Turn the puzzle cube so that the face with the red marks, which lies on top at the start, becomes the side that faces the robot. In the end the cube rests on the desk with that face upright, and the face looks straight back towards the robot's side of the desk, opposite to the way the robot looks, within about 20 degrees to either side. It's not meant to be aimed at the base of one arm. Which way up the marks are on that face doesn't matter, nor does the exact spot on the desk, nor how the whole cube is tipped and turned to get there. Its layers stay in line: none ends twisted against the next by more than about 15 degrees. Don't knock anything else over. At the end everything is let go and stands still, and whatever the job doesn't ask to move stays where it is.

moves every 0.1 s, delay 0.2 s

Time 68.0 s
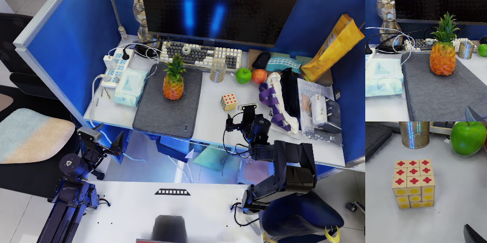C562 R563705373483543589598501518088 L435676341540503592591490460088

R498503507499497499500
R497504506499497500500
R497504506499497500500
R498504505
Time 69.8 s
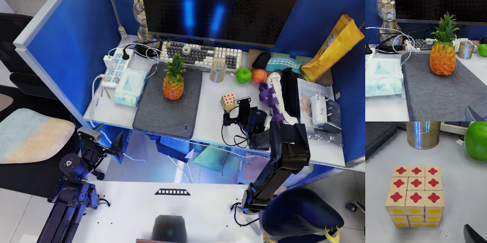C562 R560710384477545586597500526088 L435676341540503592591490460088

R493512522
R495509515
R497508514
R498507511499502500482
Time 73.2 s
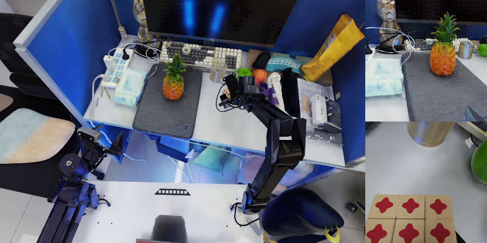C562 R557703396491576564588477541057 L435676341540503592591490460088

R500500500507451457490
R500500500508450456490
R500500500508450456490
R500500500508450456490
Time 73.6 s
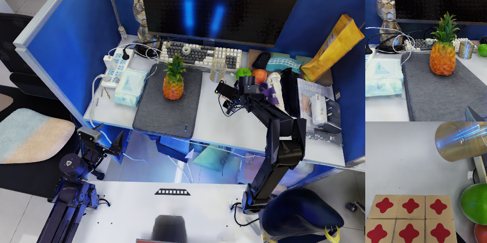C562 R557703397491576564537443573057 L435676341540503592591490460088

R500500501508450456490
R500500500507450456490
R500501500507450456490
R500501500507450456490
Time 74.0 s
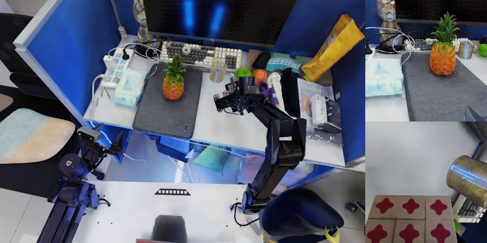C562 R557703397491576564458439567057 L435676341540503592591490460088

R499501500507450456490
R499514499498464467490
R500525498490480478490
R500524497490492488490
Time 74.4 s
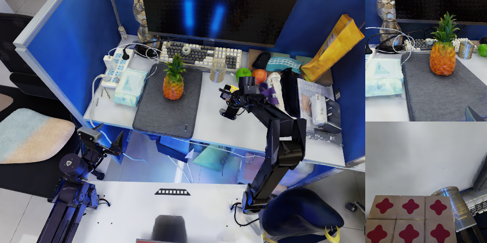C562 R557703397491576564406472521057 L435676341540503592591490460088

R501523495489495491490
R501521497490496492490
R502522497490496492490
R503519495491497494490
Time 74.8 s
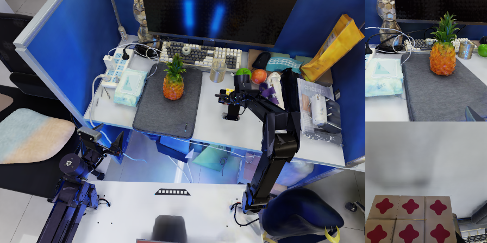C562 R556710396496584554401489509057 L435676341540503592591490460088

R502515496493497495490
R502513497494498495490
R502513497494498495490
R501512496494499496490
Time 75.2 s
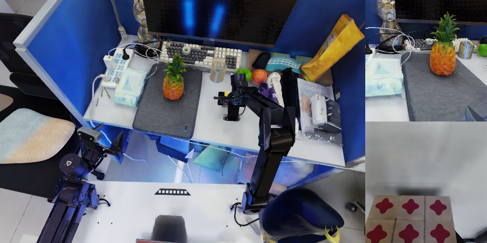C562 R557716396499588547400496506057 L435676341540503592591490460088

R502512496496499498490
R502512497497500499490
R501512497
R501509497
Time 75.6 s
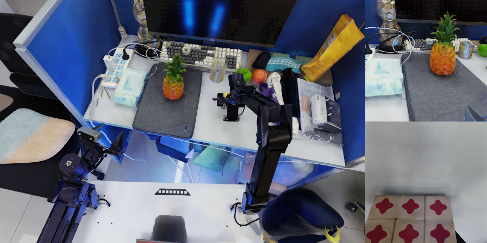C562 R556718396501590543400499504057 L435676341540503592591490460088

R501507497
R501508496
R501508496
R501507496
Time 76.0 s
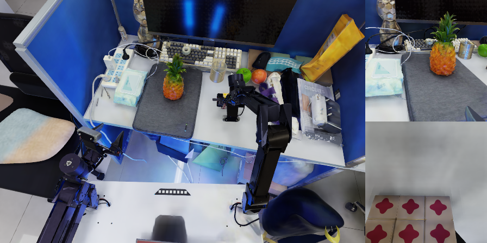C562 R556719396501590544400500504057 L435676341540503592591490460088

R501507496
R500507496
R500506496
R500505496498500500531
R500504496498500500531
R500499494498500500526
R500489496500500500507
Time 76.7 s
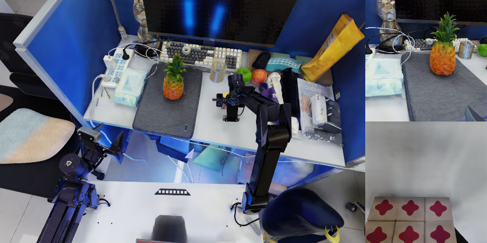C562 R556720396502590543400500504070 L435676341540503592591490460088

R500471490
R500456485
R500443481
R500440478
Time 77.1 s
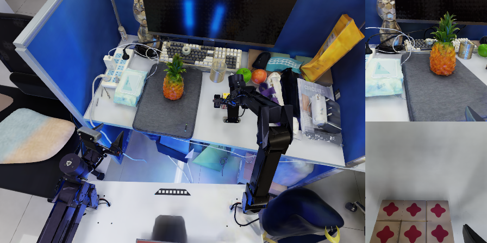C562 R557716393502591541400500504086 L435676341540503592591490460088

R499459485
R500482493
R501497498
R501498499
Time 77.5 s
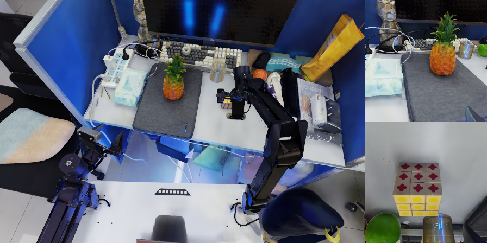C562 R556699387501591543400500503086 L435676341540503592591490460088

R500497500
R500497500
R501497500
R501497501
R500497501
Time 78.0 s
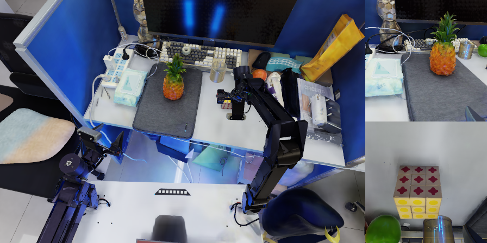C562 R556699386502591542400500504086 L435676341540503592591490460088

R500498501
hold
hold
hold
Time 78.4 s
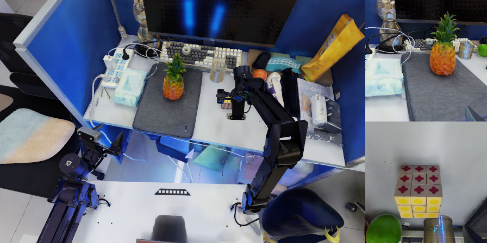C562 R557699387502591542400500504086 L435676341540503592591490460088

hold
hold
hold
hold
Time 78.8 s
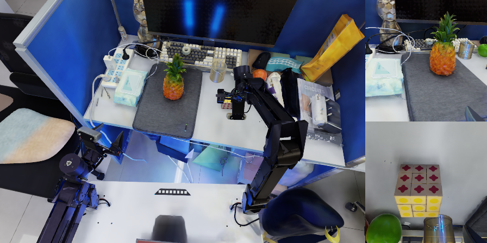C562 R557698387502591542400500504086 L435676341540503592591490460088

hold
hold
hold
hold
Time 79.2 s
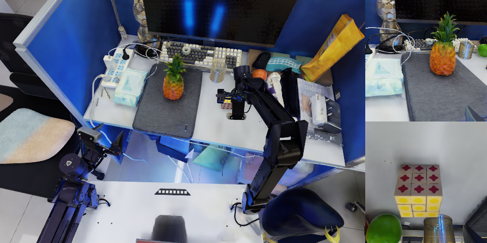C562 R557698387502591542400500504086 L435676341540503592591490460088

hold
hold
hold
hold
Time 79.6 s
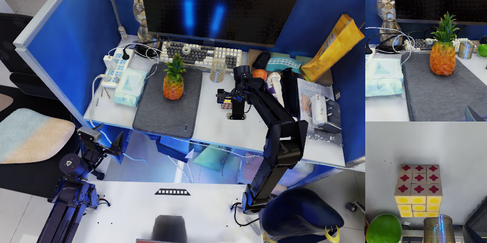C562 R557698387502591542400500504086 L435676341540503592591490460088

done
